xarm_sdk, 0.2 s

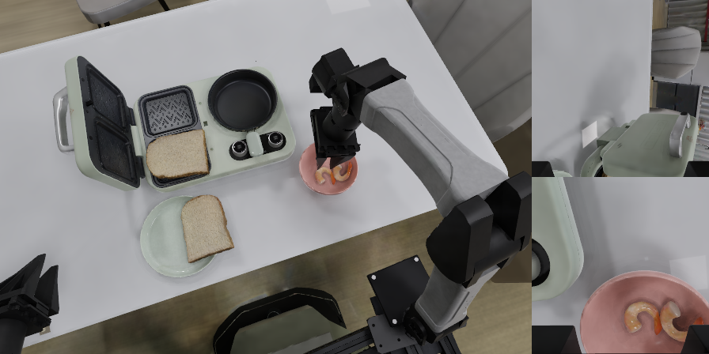R 357 -196 92, 7 12 -99, -19 -97 -13, 26. L 280 328 197, 88 6 -47, 47 0 88, 33. Camera 153 -13 744, 31 -8 -95, -27 -96 -1
right.set_servo_cartesian([356.9, -196.0, 91.6, -172.6, -2.6, -11.1])
right.set_gripper_position(297)
left.set_servo_cartesian([280.3, 327.7, 196.7, 118.0, -1.7, 92.7])
left.set_gripper_position(374)

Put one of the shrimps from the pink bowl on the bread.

right.set_servo_cartesian([356.9, -196.6, 90.7, -172.6, -2.1, -11.1])
right.set_gripper_position(304)
left.set_servo_cartesian([279.5, 327.0, 197.8, 117.8, -1.9, 92.6])
left.set_gripper_position(367)
